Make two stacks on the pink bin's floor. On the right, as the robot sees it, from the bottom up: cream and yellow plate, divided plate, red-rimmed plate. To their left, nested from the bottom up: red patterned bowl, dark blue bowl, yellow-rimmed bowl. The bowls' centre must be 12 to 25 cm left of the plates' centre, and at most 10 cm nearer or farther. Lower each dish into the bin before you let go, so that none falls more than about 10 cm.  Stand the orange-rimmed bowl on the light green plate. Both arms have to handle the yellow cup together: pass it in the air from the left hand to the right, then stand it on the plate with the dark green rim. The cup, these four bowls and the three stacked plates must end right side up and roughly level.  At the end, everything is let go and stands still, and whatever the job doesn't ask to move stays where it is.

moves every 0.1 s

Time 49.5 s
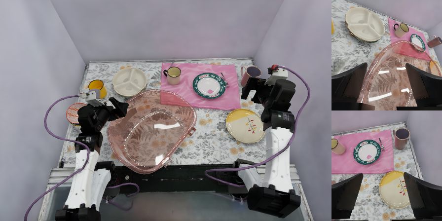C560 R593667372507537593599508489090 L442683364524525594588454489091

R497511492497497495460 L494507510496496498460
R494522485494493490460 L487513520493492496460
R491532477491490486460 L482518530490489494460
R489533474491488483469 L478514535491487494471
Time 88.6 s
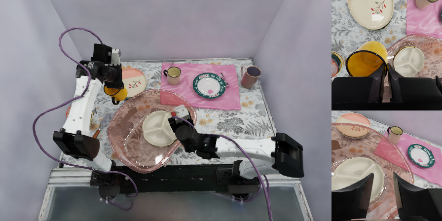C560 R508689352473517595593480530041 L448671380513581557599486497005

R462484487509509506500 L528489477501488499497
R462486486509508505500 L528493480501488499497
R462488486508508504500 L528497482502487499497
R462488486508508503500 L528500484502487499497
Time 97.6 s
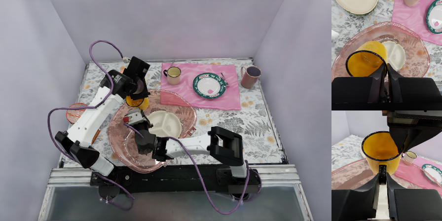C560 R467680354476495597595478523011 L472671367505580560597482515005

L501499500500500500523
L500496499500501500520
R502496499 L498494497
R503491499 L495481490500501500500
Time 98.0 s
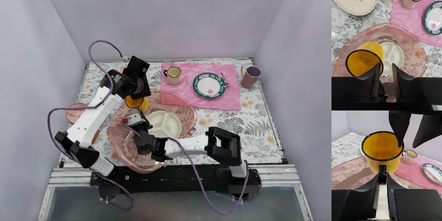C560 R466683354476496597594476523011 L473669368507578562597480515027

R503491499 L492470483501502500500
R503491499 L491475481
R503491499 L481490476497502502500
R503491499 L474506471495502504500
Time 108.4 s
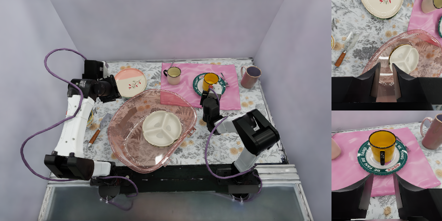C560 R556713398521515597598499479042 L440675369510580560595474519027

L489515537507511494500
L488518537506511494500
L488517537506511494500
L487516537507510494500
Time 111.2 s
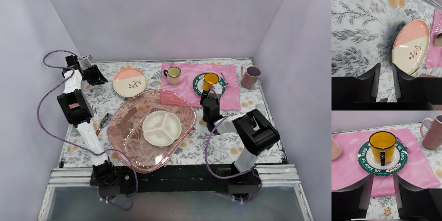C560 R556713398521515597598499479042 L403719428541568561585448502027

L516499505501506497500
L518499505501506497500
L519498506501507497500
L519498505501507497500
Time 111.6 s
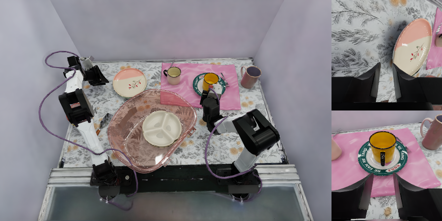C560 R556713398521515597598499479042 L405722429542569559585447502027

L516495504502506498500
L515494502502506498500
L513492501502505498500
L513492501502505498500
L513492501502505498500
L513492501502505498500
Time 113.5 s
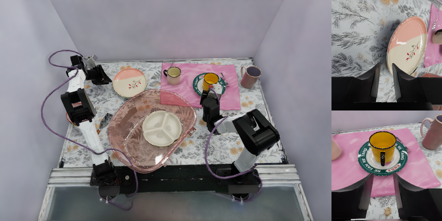C560 R556713398521515597598499479042 L409721430547567558583445496027

L499497501
L503502503
L507507504500500501500
L510510505
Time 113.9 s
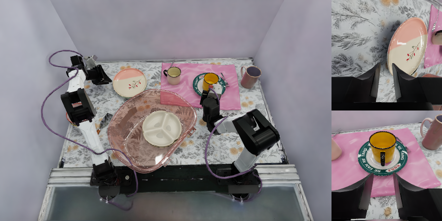C560 R556713398521515597598499479042 L409722430547567558583445496027

L508509504
L510509504
L508509504
L508512502
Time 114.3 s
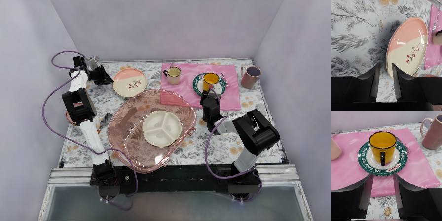C560 R556713398521515597598499479042 L411723431547566558583444496027

L508512502
L508511503
L507509503
L505506504500499503500
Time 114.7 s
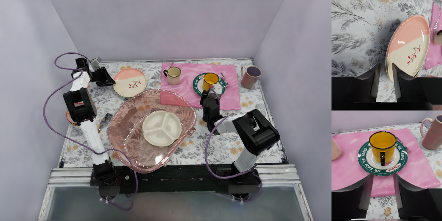C560 R556713398521515597598499479042 L414726431548566558583444496027

L503505503500499503500
L501502502500499503500
L500501502500499503500
hold
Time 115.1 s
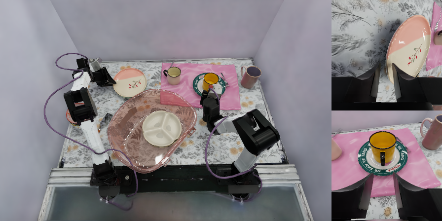C560 R556713398521515597598499479042 L414727431548566558583444496027

hold
hold
hold
hold
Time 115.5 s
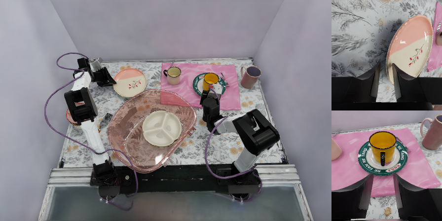C560 R556713398521515597598499479042 L414728432546567558584446496027

hold
L499498500
L500498500
L500498500501500500474
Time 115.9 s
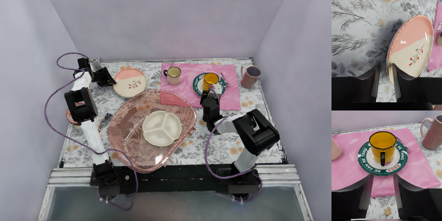C560 R556713398521515597598499479042 L414728432546567558584446496022

L500498500501500500474
L499498500500500500483
L495501499500499501492
L496501499500499501492
L496501499500499501492
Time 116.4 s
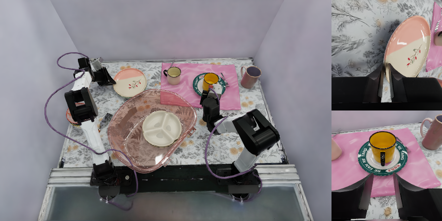C560 R556713398521515597598499479042 L415727432547567558583445496009

L498491500500500498492
L498481500500500494492
L499470500500500491492
L500461500500500487492
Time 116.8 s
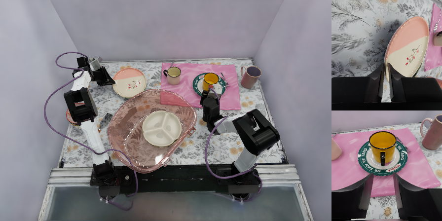C560 R556713398521515597598499479042 L414724432546567558583445497007

L503466501501501488493
L507475501501502489495
L512480502501503489495
L513481503502503489495
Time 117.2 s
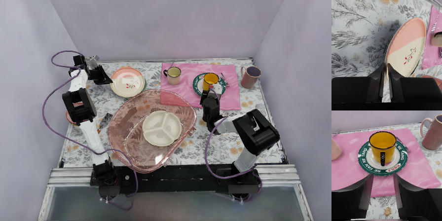C560 R556713398521515597598499479042 L412722430546568557583444500006

L512480506504503489495
L512480507505503490495
L512481506504503490495
L513483504504504490495
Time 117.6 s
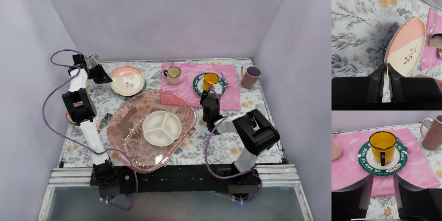C560 R556713398521515597598499479042 L412720432546567559582443501006

L512487502503504491495
L512492499502505492495
L510495498501504493495
L507497498501503495495
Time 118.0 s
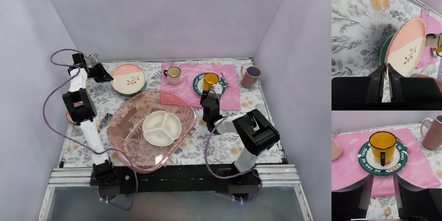C560 R556713398521515597598499479042 L414718432551563559579438498006

L505497498501502497495
L503498499
hold
hold
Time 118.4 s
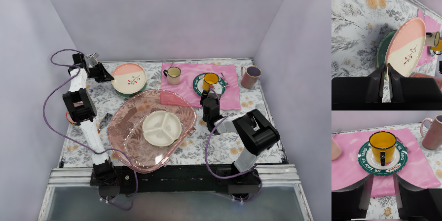C560 R556713398521515597598499479042 L415717432554561558577436496006

hold
hold
L498487484500496499495
L497473469500491497495
L498455457500487496495
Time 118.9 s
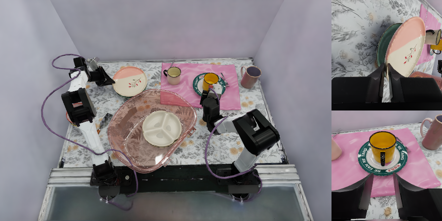C560 R556713398521515597598499479042 L416720425554563555574433503006

L496429458504484497495
L493429481509488501495
L497432482508487502495
L501445477503486501495
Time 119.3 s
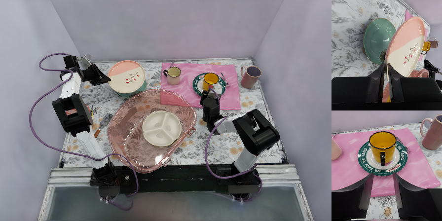C560 R556713398521515597598499479042 L417700416550558565571430507006

L507460465497485499495
L509462461495484500495
L510465463496484502495
L510471465496485504495
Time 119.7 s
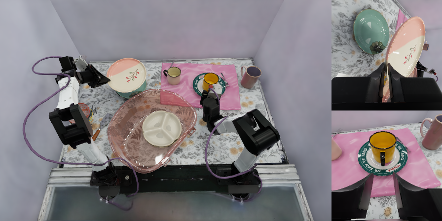C560 R556713398521515597598499479042 L421688404545557568567428516006

L512480465496486505495
L515488466495487505495
L516493465495487505495
L514494465495487506495
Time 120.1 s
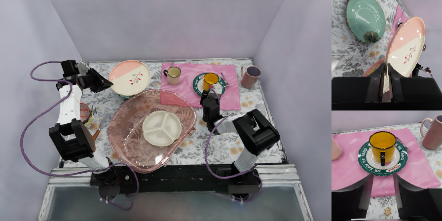C560 R556713398521515597598499479042 L429682393541560569566428524006

L513494466497487507495
L512494467497486508495
L511497467498486509495
L509499468498486509495
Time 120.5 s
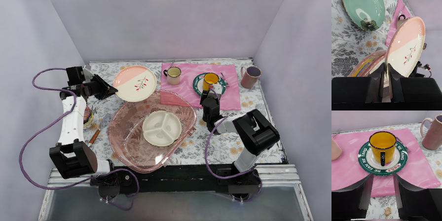C560 R556713398521515597598499479042 L437679380535563569566430530006

L507501468498485509495
L505502469498485509495
L505503471499484510495
L504503472500484510495
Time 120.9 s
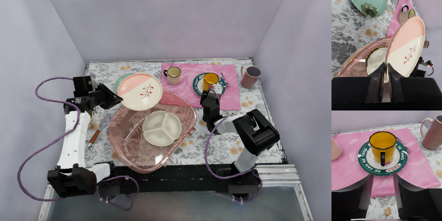C560 R556713398521515597598499479042 L445679367530566569566433535006

L504505473500483510495
L503506475500482511495
L503508478500481511495
L503510481500480511495
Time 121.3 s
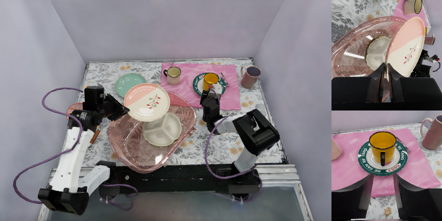C560 R556713398521515597598499479042 L454680353525570567567438540006

L503513486501479511495
L503514490502478512495
L504515496503477512495
L505514501504476511495
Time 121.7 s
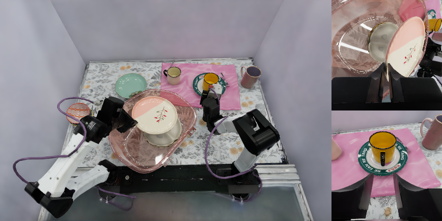C560 R556713398521515597598499479042 L463687341519577560570446547006

L506516508505476511495
L507519513506476511495
L508523516507477511495
L508524517508478510495
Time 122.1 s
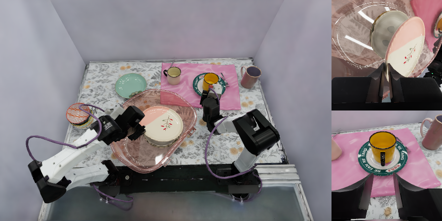C560 R556713398521515597598499479042 L471695335510584553569456558006

L506527520508480509495
L503528523509481509495
L498532526511484509495
L496533528514487508495
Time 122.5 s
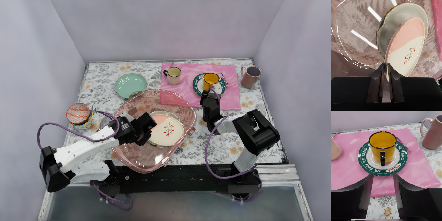C560 R556713398521515597598499479042 L474708332500589545564466569006

L495520530517491506495
L494512530518492505495
L488511526517494508496
L484516523516494510496
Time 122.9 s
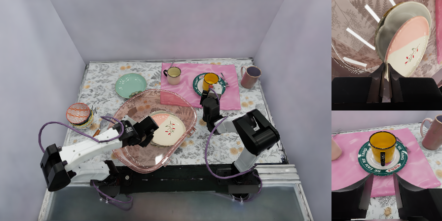C560 R556713398521515597598499479042 L476713334502588547559461571005

L481519521515494511496
L479519519515495512496
L480514519514496513496
L480512519514496513497
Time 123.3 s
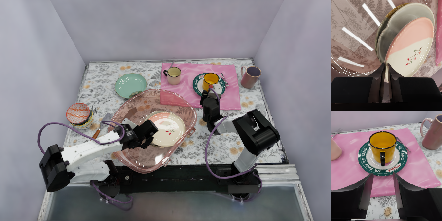C560 R556713398521515597598499479042 L476718334503587549556458572005

L479513518513497515497
L478515517512497515497
L477516515512497516497
L476517514511497517497
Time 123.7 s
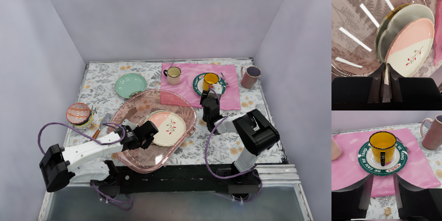C560 R556713398521515597598499479042 L477719335504586550554456572005

L476519514511497517496
L475518514510498517496
L475516513509498517496
L475513513509498518496
